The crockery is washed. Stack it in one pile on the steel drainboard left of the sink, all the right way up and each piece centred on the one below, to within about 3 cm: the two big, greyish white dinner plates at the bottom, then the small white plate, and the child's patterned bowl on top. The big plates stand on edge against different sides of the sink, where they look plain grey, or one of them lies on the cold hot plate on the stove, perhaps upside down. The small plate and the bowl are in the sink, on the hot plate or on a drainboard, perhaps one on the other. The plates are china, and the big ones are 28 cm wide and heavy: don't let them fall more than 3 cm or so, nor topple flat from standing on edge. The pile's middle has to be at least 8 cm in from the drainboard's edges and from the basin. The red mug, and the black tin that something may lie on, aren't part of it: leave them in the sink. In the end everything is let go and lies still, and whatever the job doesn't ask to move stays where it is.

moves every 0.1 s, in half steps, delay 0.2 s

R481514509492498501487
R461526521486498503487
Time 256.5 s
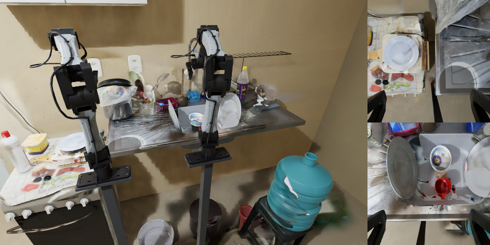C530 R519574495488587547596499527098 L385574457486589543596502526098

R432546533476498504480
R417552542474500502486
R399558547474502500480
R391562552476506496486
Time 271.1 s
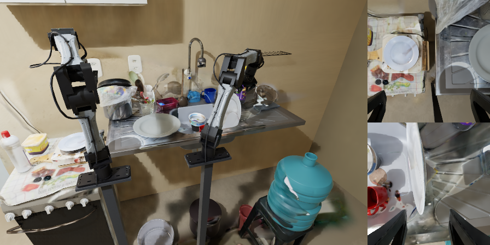C530 R590607526496592540598497517050 L385574457486589543596502526098

R494530551512488503500
R499516540512492499500
R504502528512496497500
R507492518510500495500
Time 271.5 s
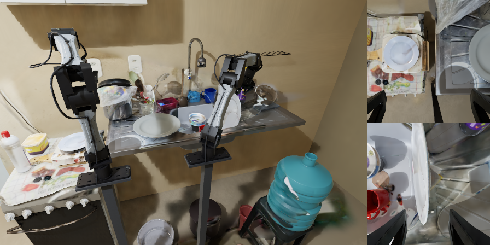C530 R588612531490591541597500522050 L385574457486589543596502526098

R507492508506500496500
R506492502
R504492498
R502494496
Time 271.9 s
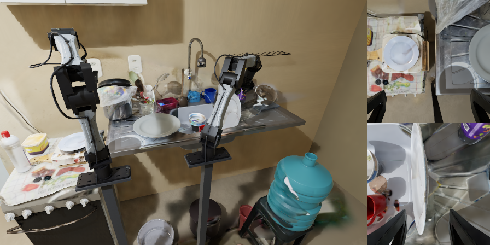C530 R589612534491589545597498523050 L385574457486589543596502526098

R502494496
R502494496
R502494496
R502494496
R500494496
R500496496
R500496496
R500496496
R500496496
R500496496
R500496496
R497524516498504500500
R495554536496508498500
R493576549498506498500
R492594557
R498598550498504502500
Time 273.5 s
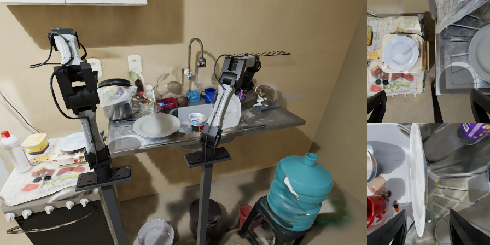C530 R587614536492589545597497523050 L385574457486589543596502526098

R503596540
R506564526498504502500
R505536516
R505524514
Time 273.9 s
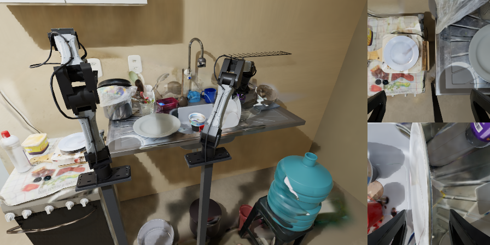C530 R586623540491589544597498523050 L385574457486589543596502526098

R505526514
R505524514498502502460
R505524514498502502460
R503526514498502502470
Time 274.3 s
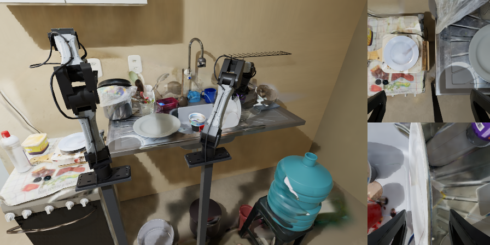C530 R586623540492589545597498523031 L385574457486589543596502526098

R503524514498502502490
R503524512
R505524512
R505522510
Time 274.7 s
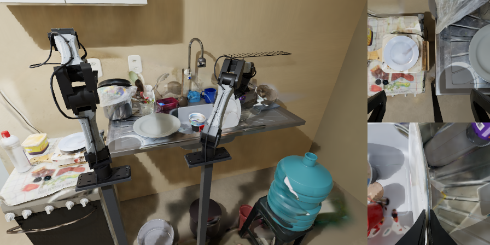C530 R586623541491589544598499521004 L385574457486589543596502526098

R505522510
R505522510
R505522510
R505522510
R505522510
R505522510
R505522510
R505522510
R494508500500500500497
R485492493500502504497
R483496491500500502514
R481500493500500502511
R480510495498500502508
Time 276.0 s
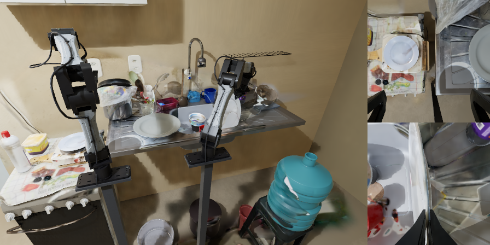C530 R586623541491589544598500521006 L385574457486589543596502526098

R484506501
R486504505
R488504505
R492496503502500500500
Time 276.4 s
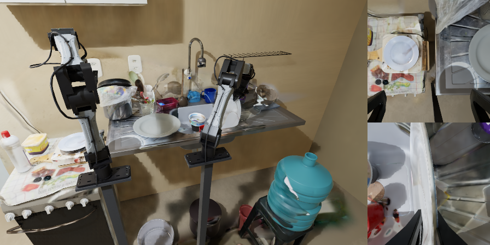C530 R584627541491590543598500521015 L385574457486589543596502526098

R494494500502498498500
R494494500
R494494500
R494494498
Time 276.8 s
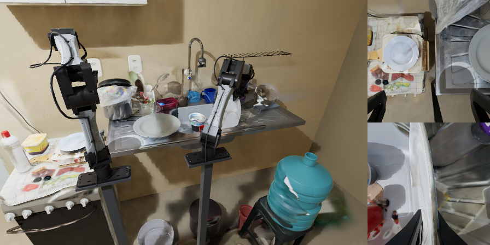C530 R584627541491590544598499521015 L385574457486589543596502526098

R494494498
R494494498
R494494498
R494494498
R494492496
R494492496
R494492496
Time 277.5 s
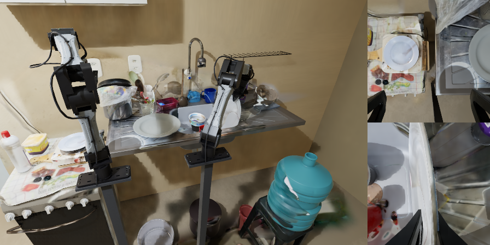C530 R584627542492589544598499521015 L385574457486589543596502526098

R496490496
R496490496
R496490496
R496490496
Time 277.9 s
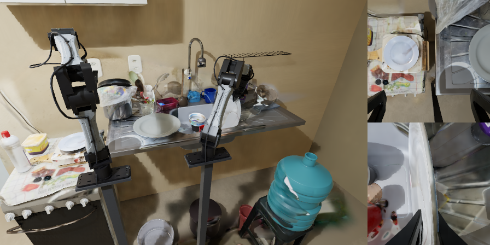C530 R584627542492589544598499521015 L385574457486589543596502526098

R496492498
R498494498
hold
hold
hold
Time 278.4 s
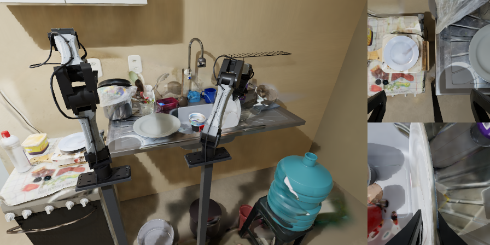C530 R584626542492589544598498522015 L385574457486589543596502526098

hold
R500500500500500502486
R500500500500500502486
hold
hold
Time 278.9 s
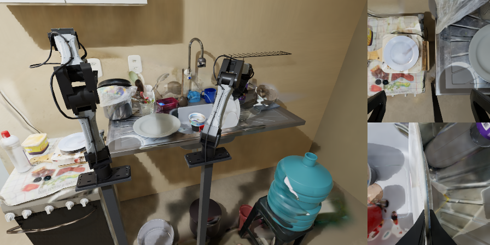C530 R584626541492589544598498522004 L385574457486589543596502526098

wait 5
R501450510510500499497
R501400516518498501497
R486354507518496505497
R476316504525494506497
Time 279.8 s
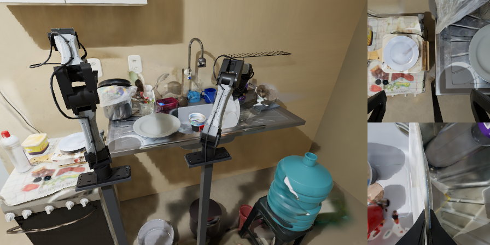C530 R583625540490590541598501522004 L385574457486589543596502526098

R447318494527496518497
R418340472522498532497
R380368448514502555497
R355370440509506570497
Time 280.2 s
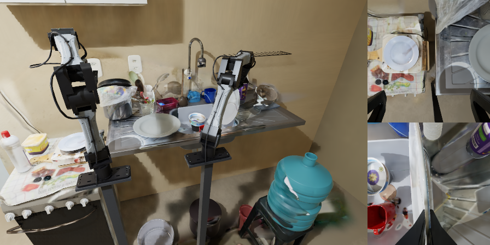C530 R578606539484587547597505524004 L385574457486589543596502526098

R339390439502508580497
R327416442492508587497
R320452447480506590497
R318476449468504592497
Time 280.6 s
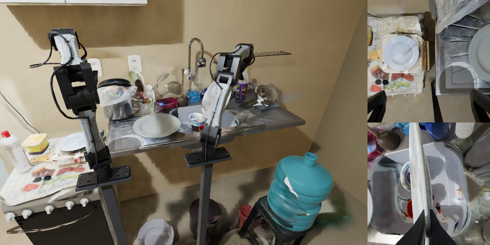C530 R560595529461581544592535518004 L385574457486589543596502526098

R328492454464502585497
R339494457463500579497
R345500461465498573497
R347502461463498569497
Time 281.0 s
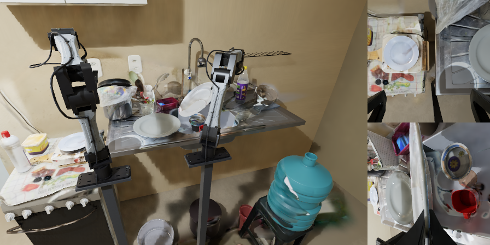C530 R536603521435571525575566507004 L385574457486589543596502526098

R347504461464496565497
R349502463466496565497
R351502468474494564497
R354504472481492566497
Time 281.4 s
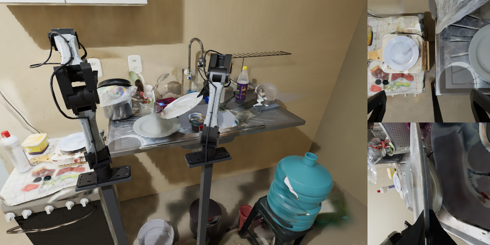C530 R514613513420560505560580497004 L385574457486589543596502526098

R359510486493492571497
R361518496501492576497
R382532510514496577497
R401536521523500577497
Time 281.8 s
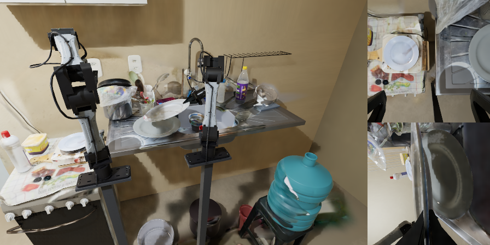C530 R493620507410544492544590500004 L385574457486589543596502526098

R441540522512506557497
R473542518501510540497
R489526513492512533497
R490512507488512531497
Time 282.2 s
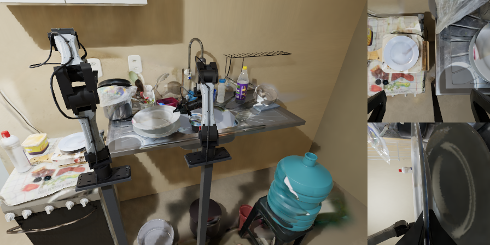C530 R482634507405530489529595511004 L385574457486589543596502526098

R490502505486512529497
R490500505486510527497
R492508499485508521497
R494520496487504513497
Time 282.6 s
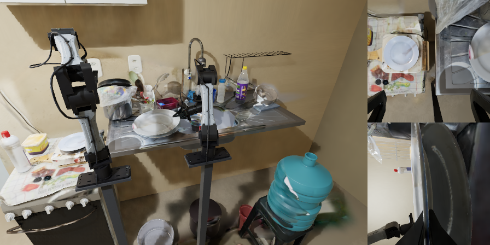C530 R482641508405530491529595514004 L385574457486589543596502526098

R498526494490502505497
R499530490494498496497
R501526492496498496497
R501526492
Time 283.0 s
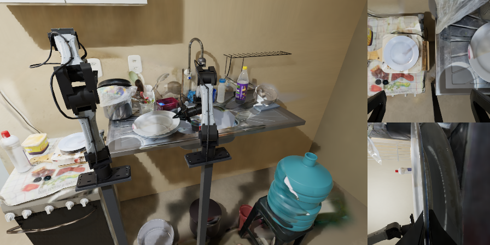C530 R482642508405529490528595511004 L385574457486589543596502526098

R501526492
R501526492
R501526492
R502526494
R501522492
R502516494
R502514494
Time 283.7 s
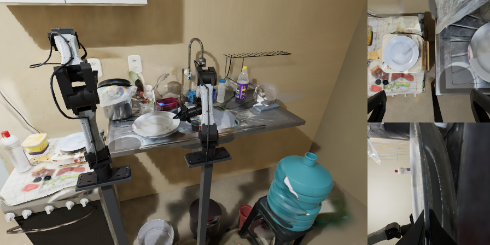C530 R482644508405529490528596510004 L385574457486589543596502526098

R502512494
R502510494
R502510494
R502508496
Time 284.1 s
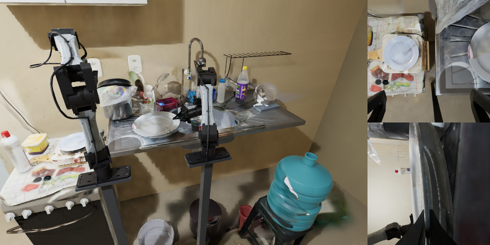C530 R482644508405528490528596510004 L385574457486589543596502526098

R502508496
R502508496
R502506496
R502506496
R502506496
R502504496
R502504496
R502504496
R502504496
R502504496
R502504496
R500504498
R497478508502504504515 L486524495497494488491
R491452517507508508515 L471546492492488478491
R489448517512508495523 L451582485491482461485
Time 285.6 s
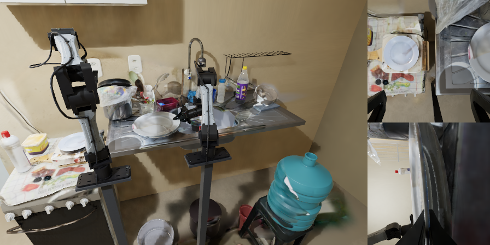C530 R482645507405529490528596509006 L385574457487589543596502527095

R489456515519506479513 L445606486492482448490
R485458513522504468514 L437624482501480436485
R483458513524504464508 L435628485511478431489
R485450515524502474500 L433630483525476432484
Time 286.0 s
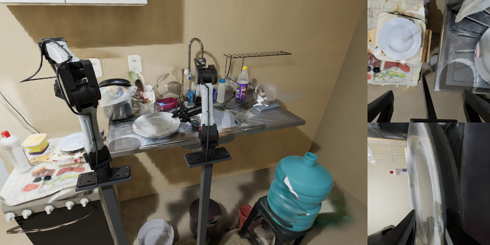C530 R482643506409541492539591513032 L373590451501594534588483544077

R487444517523500484500 L433626485535474433490
R501440520514498501500 L432622481548468440485
R516436521507498514500 L430620481554464446490
R547430535503502514500 L432618477563456451484
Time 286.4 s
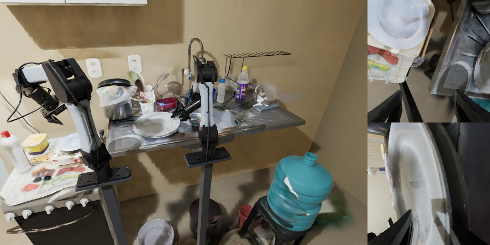C530 R482643505418557494555581519036 L359614443525586544565452558058

R570424549501508514500 L430616475567448457489
R581406564490528499500 L434612477572440463485
R579390563477542484500 L434606481572436469490
R577426563464556468500 L448582502563444478494
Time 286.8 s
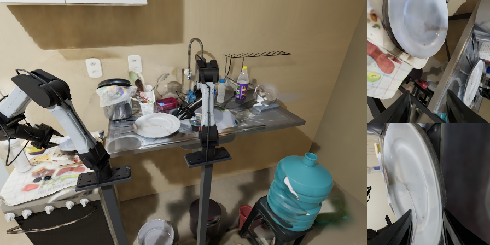C530 R493639511421561495560578516036 L348638434528565571530424558039

R581458566459568459500 L457562519551454484500
R591484570463578455500 L471528540537470491500
R597496573467584452500 L481508549528482496500
R600506575473590454500 L493496541520492495500
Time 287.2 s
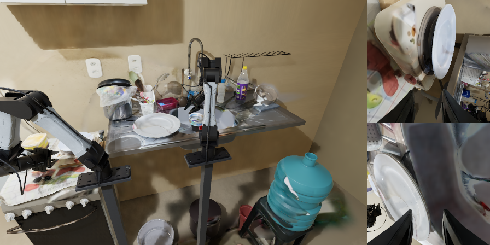C530 R507636519439579501578561486036 L342653432513546588510411545033

R600514577479592453500 L500492528516494493500
R597534571484590451500 L503490516513496491500
R597546571492584448500 L509490511513496489500
R570554559499562462500 L513490509511498489500
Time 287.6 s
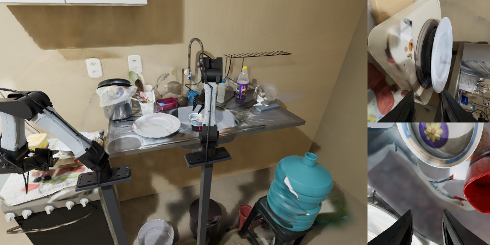C530 R522642525468595504580529448036 L339654436509543590511410542033

R544554551504540476500 L513490509511498489500
R517528547511526489500 L515494509509498489500
R503504544514518499500 L513496507507500491500
R497488540516514505500 L508500503504500494500
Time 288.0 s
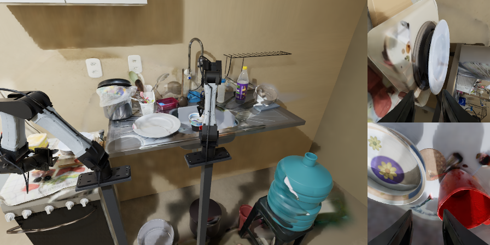C530 R532653527489599501572509431036 L340652437509540591508408539033

R493484537515510509500 L504500502
R488484533515510509500
R486484533515510509500
R486484529513508509500
